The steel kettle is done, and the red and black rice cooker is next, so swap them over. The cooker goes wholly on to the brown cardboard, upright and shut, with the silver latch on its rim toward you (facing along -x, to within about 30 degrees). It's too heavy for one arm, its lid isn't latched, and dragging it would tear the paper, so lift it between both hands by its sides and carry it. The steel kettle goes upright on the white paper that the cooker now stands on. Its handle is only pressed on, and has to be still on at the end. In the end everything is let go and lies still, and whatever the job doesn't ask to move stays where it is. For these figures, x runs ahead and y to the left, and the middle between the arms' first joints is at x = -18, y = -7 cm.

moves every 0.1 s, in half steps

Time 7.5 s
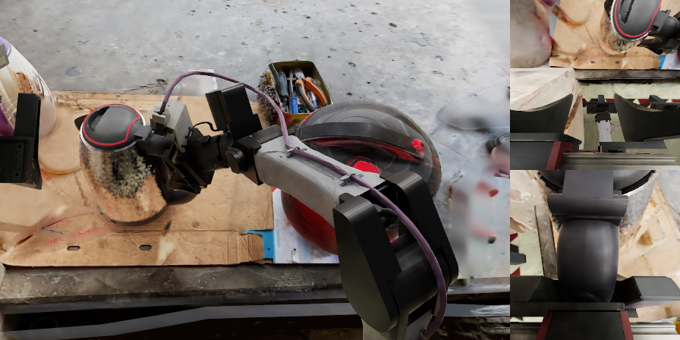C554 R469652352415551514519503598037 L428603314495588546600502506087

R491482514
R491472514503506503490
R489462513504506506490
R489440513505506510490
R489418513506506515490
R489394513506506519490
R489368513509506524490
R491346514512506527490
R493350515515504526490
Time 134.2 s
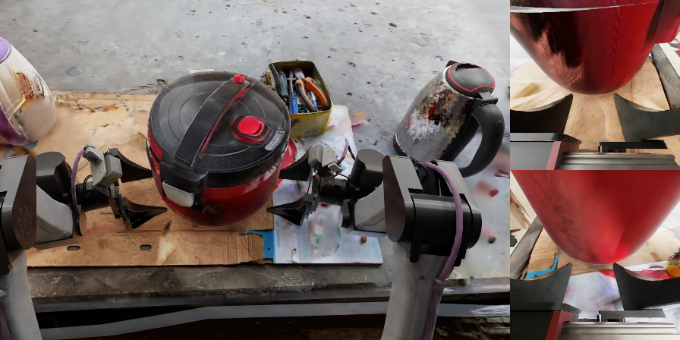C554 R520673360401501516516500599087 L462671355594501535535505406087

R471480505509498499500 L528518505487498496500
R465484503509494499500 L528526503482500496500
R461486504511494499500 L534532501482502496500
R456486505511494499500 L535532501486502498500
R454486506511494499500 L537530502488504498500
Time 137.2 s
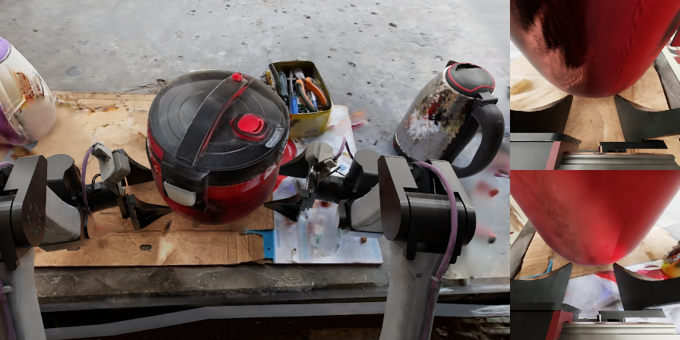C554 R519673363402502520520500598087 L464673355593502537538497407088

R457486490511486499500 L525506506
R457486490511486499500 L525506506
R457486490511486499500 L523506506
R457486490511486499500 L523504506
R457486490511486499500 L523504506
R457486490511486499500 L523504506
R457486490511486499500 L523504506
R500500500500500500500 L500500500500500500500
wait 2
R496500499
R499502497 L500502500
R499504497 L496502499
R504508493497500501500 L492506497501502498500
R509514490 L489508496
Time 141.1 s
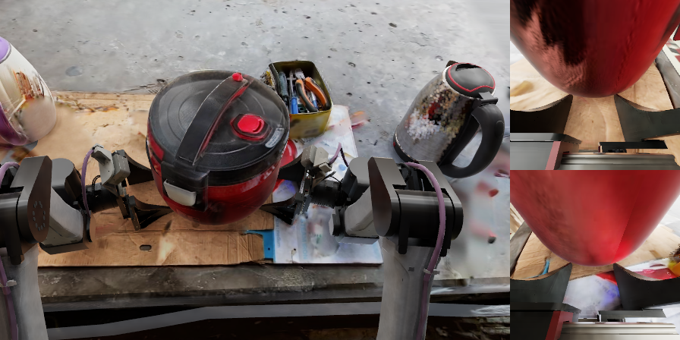C554 R517676363402500522522501598087 L464674356593500537537499407088

R495506496 L519508506
R496506494 L519508506
R496506494 L519508506
R496504494 L520506504
R494504494498498499500 L520504504498504499500
R490498492500496500500 L520500502
R486494491502494501500 L521496501500508500500
R483488488503492499500 L521492499502508501500
R479484487504490499500 L522486497503510499500
R477480486506490500500 L523484495504512499500
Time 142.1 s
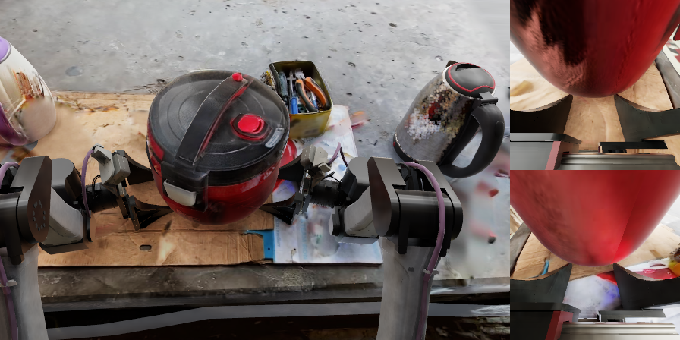C554 R517676363403501522522502597087 L464674356593500537537499407088

R475478486506488500500 L521482492504512499500
R475478486506488500500 L521482492504512499500
R475478486506488500500 L521482492504512499500
R475478486506488500500 L521482492504512501500
R475478486506488500500 L521482494504512501500
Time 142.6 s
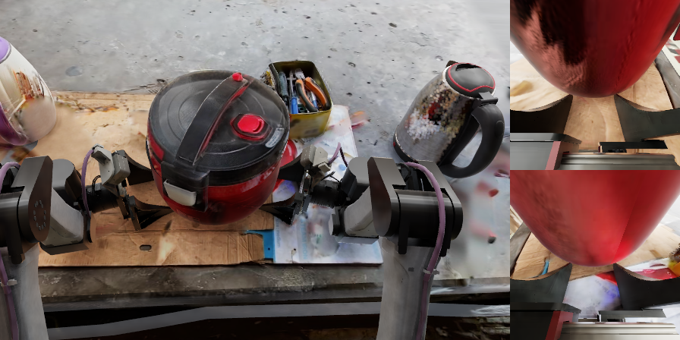C554 R517676363403501522522501597087 L464674356593500537537498407088

R475478486506488500500 L521482494506512502500
R475478486506488500500 L521480494506512500500
R475478486506488500500 L521480494506512500500
R475478486506488500500 L521480494506512500500
R475478486506488500500 L521482494506512500500
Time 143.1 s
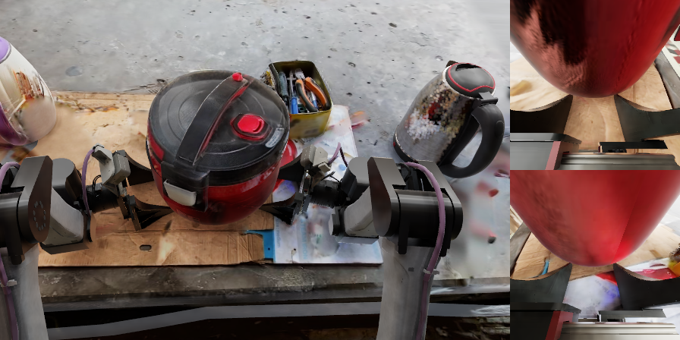C554 R517676363403501522522501597087 L465674356593500537537498407088

R475478486506488500500 L521482494506512500500
R477478486506488500500 L521482494506512500500
R477478486506488500500 L521480494506512500500
R477478486506488500500 L521482494506512500500
R477478486506488500500 L521482494506512502500
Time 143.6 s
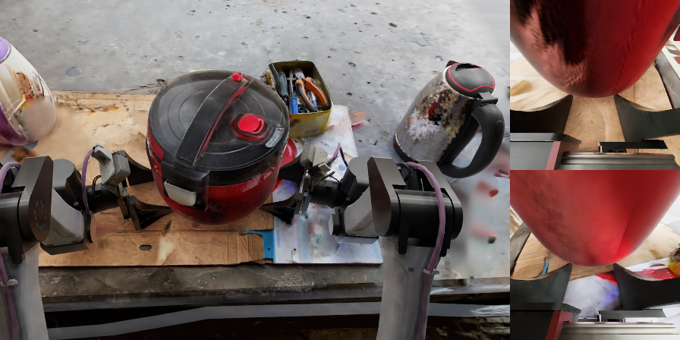C554 R517676363403501523523501597087 L465674356593500537537498407088

R477478486506488500500 L521480494506512502500
R477478486506488500500 L521480494508512501500
R477478486506488500500 L518480496508512501500
R477478486506488500500 L518480496508512501500
R477478486506488500500 L518480496508512501500
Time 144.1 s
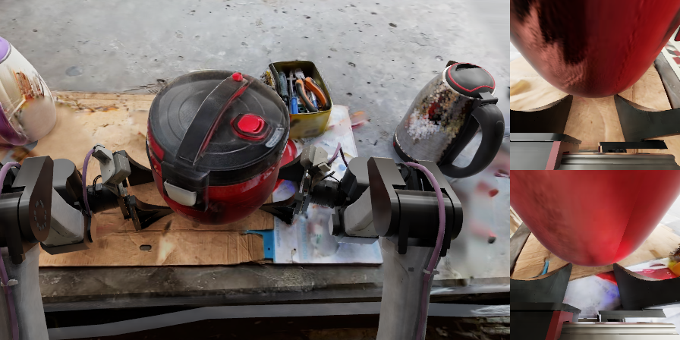C554 R517676363403501523523501597087 L465674356593500536536497407088

R477478486506488500500 L518480496508512501500
R477478486506488500500 L518480496508512501500
R477478486506488500500 L518480496508512501500
R477478486506488500500 L518480496508512501500
R477478486506488500500 L518480496508512503500
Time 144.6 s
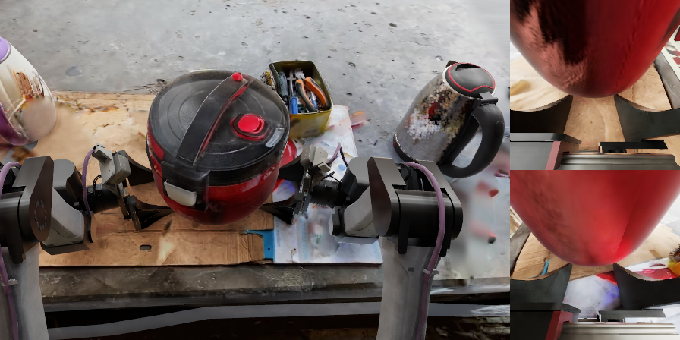C554 R517676363403501523523501597087 L465675356593500536536497407088

R477478486506488500500 L518480496508512503500
R477478486506488500500 L518478496510512501500
R477478486506488500500 L518478496510510501500
R477478486506488500500 L518478496510510501500
R477478486506488500500 L518478496510512501500
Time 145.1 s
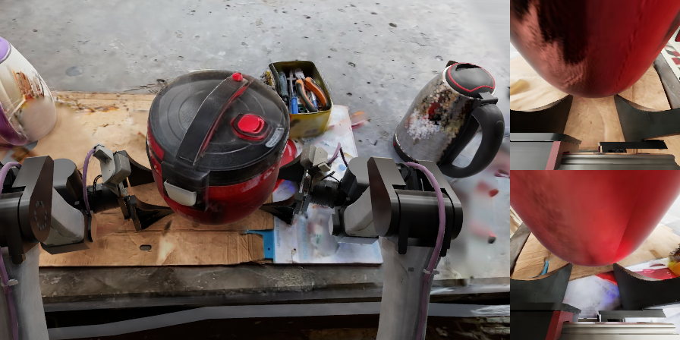C554 R517676363403501523523501597087 L465675356593500536536496407088

R477478486506488500500 L518478496510512501500
R477478486506488500500 L518478496510512501500
R477478486506488500500 L518478496510512501500
R477478486506488500500 L518478496510512501500
R477478486506488500500 L518478496510512501500
R477478486506488500500 L518478496510512501500
R477478486506488500500 L518478496510512501500
R477478486506488500500 L516478495510512501500
R477478486506488500500 L518478496510512501500
R477478486506488500500 L518478496510512501500
R477478486506488500500 L518478496510512501500
R477478486506488500500 L518478496510512501500
R477478486506488500500 L518478496510512501500
R477478486506488500500 L516478495510512501500
R477478486506488500500 L518478496510512501500
R477478486506488500500 L518478496510512501500
R477478486506488500500 L518478496510512501500
R477478486506488500500 L518478496510512501500
R470476482508484501500 L525478494512514502500
R463472477511482499500 L533478490514518502500
R458470474513478500500 L540474488516522503500
R453468470515474501500 L545472483518524504500
R451462469517474499500 L547466484520526504500
R449456469521472501500 L549462485524528504500
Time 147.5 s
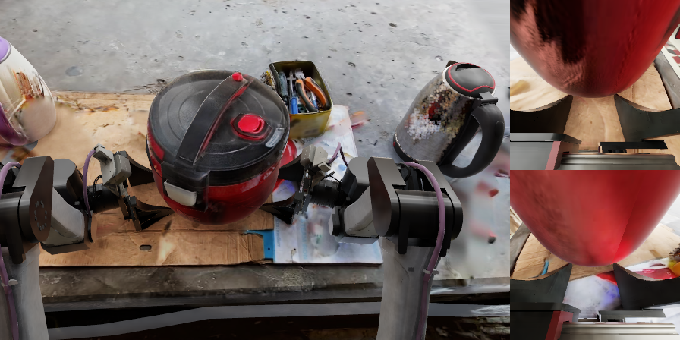C554 R517676363403501523523502597087 L465675356593501536536497407088

R450448473525472500500 L548452488526528504500
R449442475530472499500 L546446490530528506500
R453434476536470499500 L546440490534530507500
R454426479541468497500 L544432494540530507500
R454418479543468497500 L544422494542530507500
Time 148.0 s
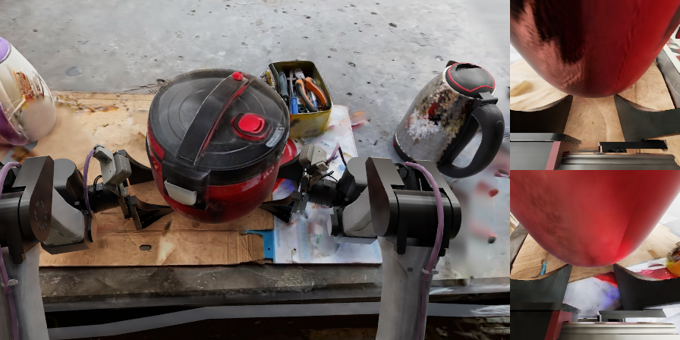C554 R516676364403501525525501597088 L465674357593500537537501407088

R456410479545468498500 L544418494539530509500
R457404477543468497500 L545424492531530508500
R457402477540468499500 L545416492535530507500
R457398477542468499500 L545402492542532507500
R458394475542466499500 L545400492540532507500
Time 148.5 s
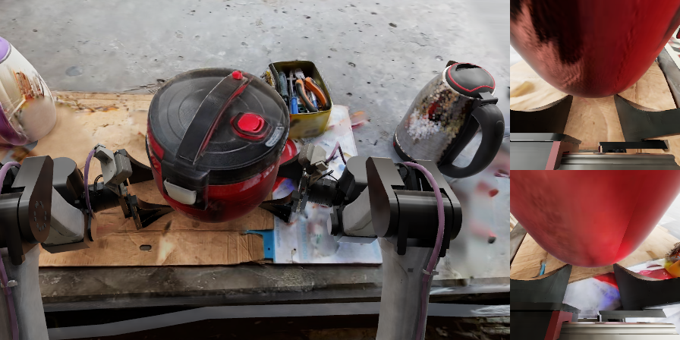C554 R516675365403501525525500597088 L465674357593501538538500407088

R458394475540466499500 L544400489538532506500
R458390474543466497500 L544396489538530506500
R458386474543466497500 L544394489536530506500
R458384474545466498500 L544394487536530506500
R456384473545466498500 L544396487535530507500
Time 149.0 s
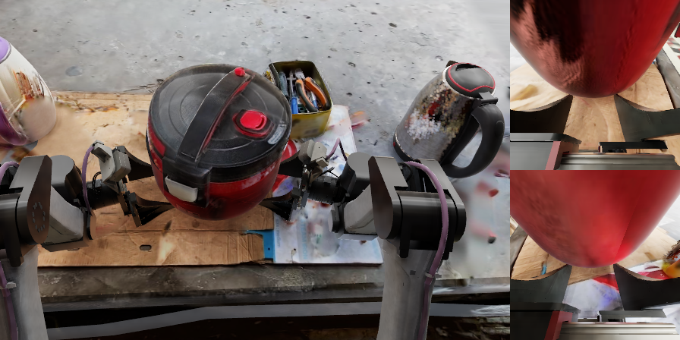C554 R516673365403502525525501597088 L465672357593500537537501407088

R457386471544466500500 L545398485535530507500
R457388471544466500500 L545402485535530507500
R458390469544466500500 L545406485537530508500
R456398468540464499500 L544410483535530507500
R454400468540464499500 L542412482536530506500
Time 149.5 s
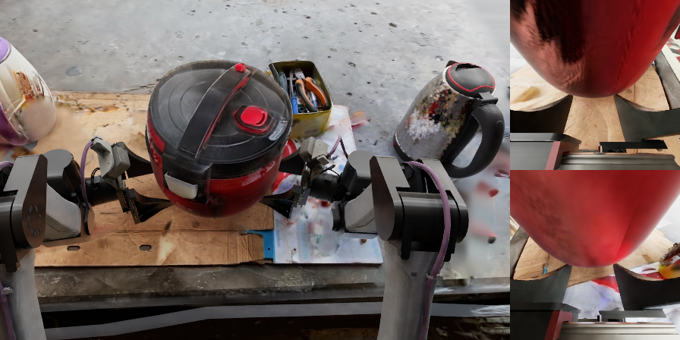C554 R516672365403501526526500597088 L465669357593501537537501407088

R451400469543462497500 L540416482536528506500
R449404469542462499500 L537422478534526507500
R445402469542460499500 L533434475527524507500
R440404470542458499500 L530434474529522508500
R438410471540456499500 L528432473532522506500
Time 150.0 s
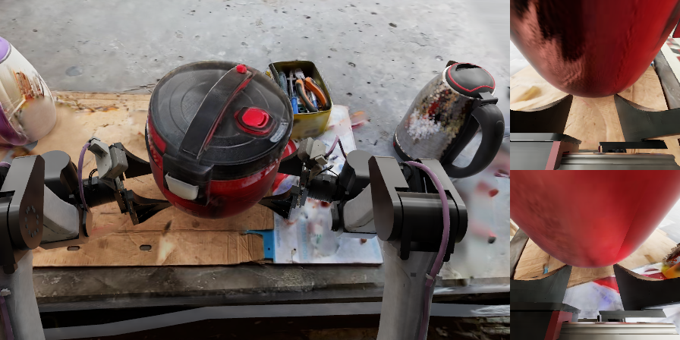C554 R515672365403501525525501597088 L464669357593501538538502407088

R439408476544456500500 L526430477534522507500
R438408477544456500500 L526430479534522507500
R436412477542454501500 L525434477531520508500
R435414474542454501500 L525432475531520508500
R437416475540454501500 L525430475531522508500
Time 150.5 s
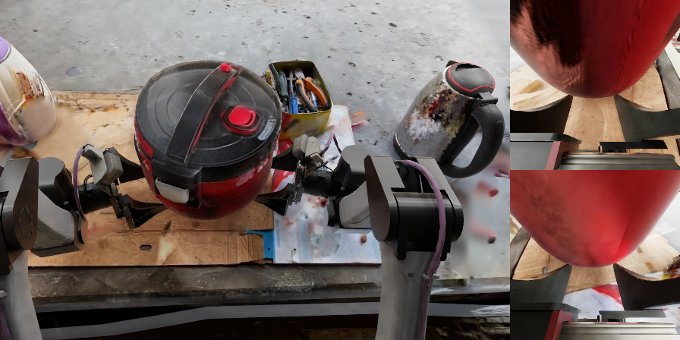C554 R512670366402501520520497598088 L461670355590501543543501410088

R437424473536454499500 L527424475534524507500
R438428471535456501500 L529420476535524507500
R438424471537456502500 L529418476535526507500
R436426470535454501500 L527424475533524509500
R437432469532454500500 L526424473533524509500
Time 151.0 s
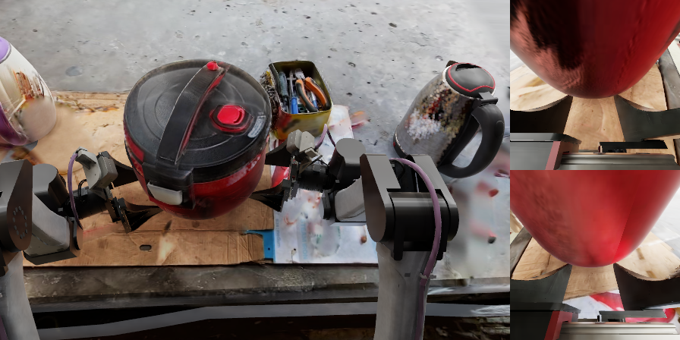C554 R509669366401501516516497599088 L458671353588501547547501412088

R437432467533456502500 L528422473533526509500
R439428469537458504500 L528418478537526510500
R437428473537458504500 L528416480539526511500
R440434472533458502500 L528416478537528510500
R442442470529460501500 L531418477537528510500
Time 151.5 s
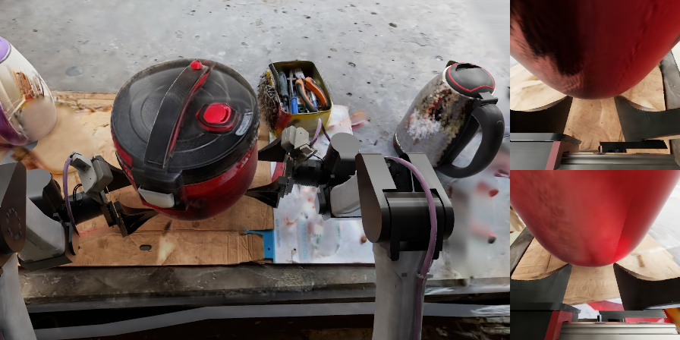C554 R506667367401500512512493599088 L456671352586502550551500414088

R445446469527462502500 L535416478537530510500
R449446469528464503500 L536414480537530510500
R451452469528464503500 L537420483539532511500
R451458469525464500500 L537426483539532511500
R451464469525466500500 L537434483537532510500
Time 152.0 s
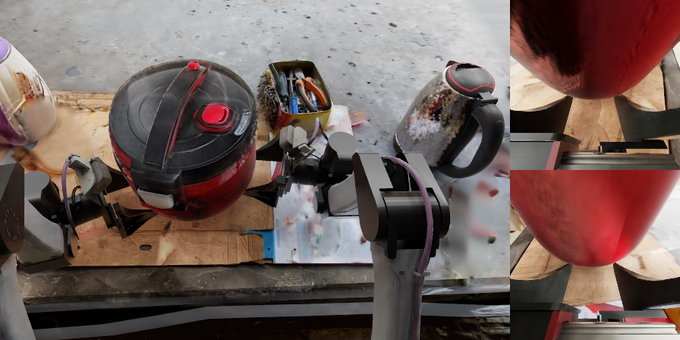C554 R505667367401500510510494599088 L456671352586503552552500414088

R452464467529466501500 L538442481537534510500
R452466467528466503500 L540454482533532509500
R453474463524464504500 L540466480527532507500
R452482459514464502500 L540478475518530504500
R452482453508464501500 L540490473508530501500
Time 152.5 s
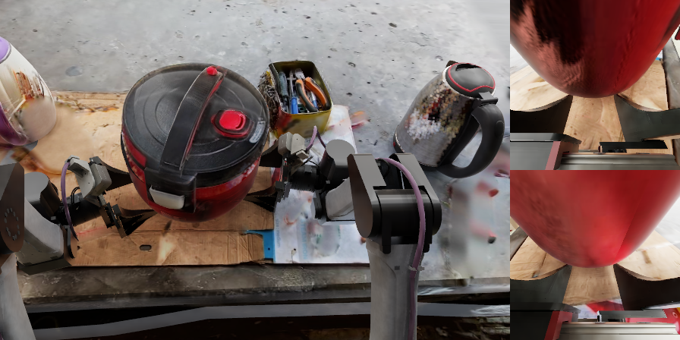C554 R505674367401500512512497599088 L455671352586501551551505414088

R458476455508464501500 L538494475504526499500
R461470458510466501500 L533494477503522499500
R464474461509468503500 L530496478503520499500
R468482462506470502500 L528498480501518498500
R473494461499474502500 L524502478498516499500
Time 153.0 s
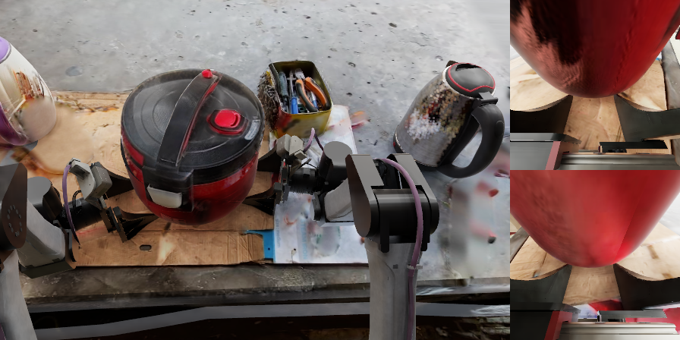C554 R505676367401501511511501599088 L455675351586503552552498415088

R479502461495476503500 L521502480497514497500
R482502467496480501500 L516498484499510497500
R487502470496482501500 L513498487497508497500
R491500476499484502500 L508498490500506500500
R494500481497488501500 L503500491
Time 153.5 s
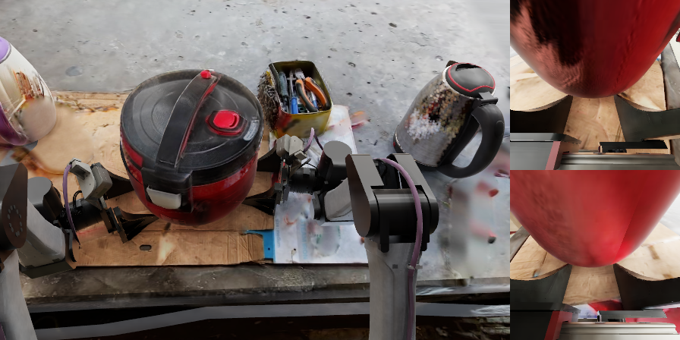C554 R505676366401501511511501599088 L456675351586503552552497414088

R498500480497490501500 L499498491500504500500
R502498482497490501500 L496496492
R508498482497492501500 L491494489
R513496479497492501500 L485494487
R520496477497494501500 L478492484
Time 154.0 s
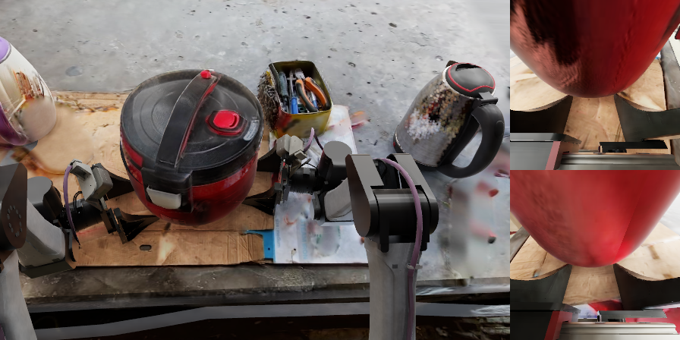C554 R505676366401501511511501599088 L456675350586503550551498414088

R527496475 L475490479
R532494473497496501500 L471490480
R536492474 L468492483
R537492478496498501500 L471494484
R539492483 L471496484
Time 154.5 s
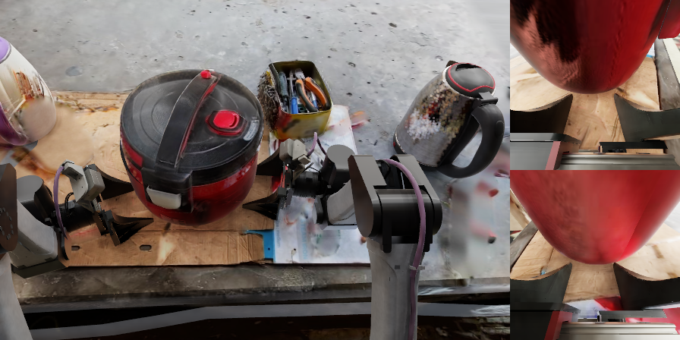C554 R506676363400501509509501600088 L453674348588502548548498412088

R540490488497504501500 L470496482
R537490491 L473496485
R535490495 L477496486
R535488501498508499500 L481496487
R535488503498508499500 L481498487498494499500
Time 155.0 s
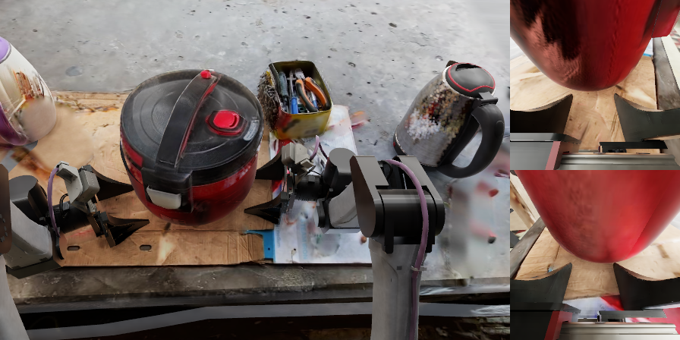C554 R507676360400500506506502600088 L452673347588502548548499412088

R535488507498508499500 L480498489496494499500
R534490511500508500500 L482498490496494499500
R534488511500510500500 L482498492496494499500
R534490513500510500500 L482498492496494499500
R534490513502510501500 L482500492497494497500
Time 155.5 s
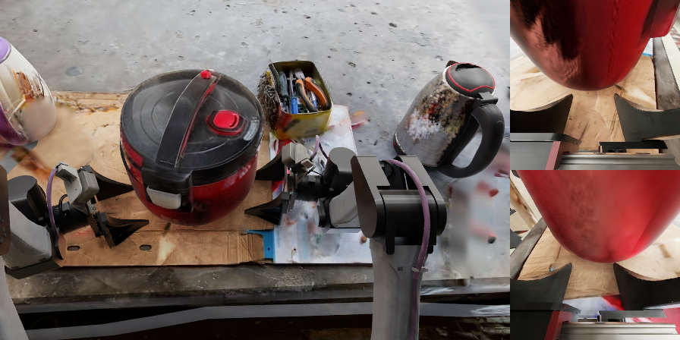C554 R507676360400500506506503600088 L451673347588502548548501412088

R534488513502510501500 L482500492497494497500
R534490511500510500500 L485504489491494495500
R530494510498510499500 L485512487485494493500
R530494510498510499500 L485512487487494496500
R530492510500510500500 L485510489489494496500
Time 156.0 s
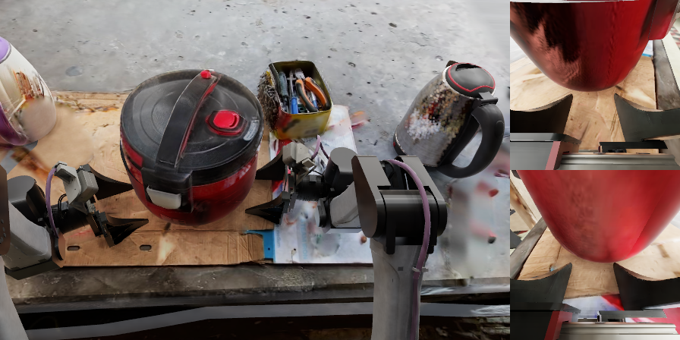C554 R507676360400500506506503600088 L451673347588502548548499412088

R532492511500510500500 L484506491494494498500
R532492511500510500500 L483500494496494499500
R530492512500510500500 L484500492496494499500
R530492512500510500500 L484502492496494499500
R532492511500510500500 L484502492496494499500
R532492511500510500500 L484502492496494499500
R532492511500510500500 L484502492494494498500
R532492511500510500500 L484500492494494498500
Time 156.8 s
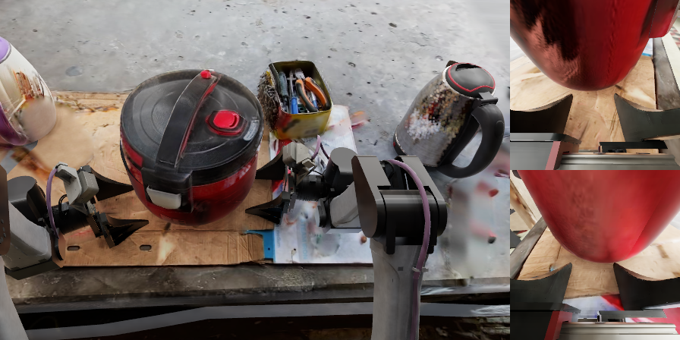C554 R507675360400500506506502600088 L451673347588502548548500412088

R530494510498508499500 L484500492494494498500
R530494510498510499500 L483498494496494499500
R526492511500508500500 L483500494497494497500
R522490509502506501500 L483500494497494497500
R522490509502506501500 L484506491491494495500
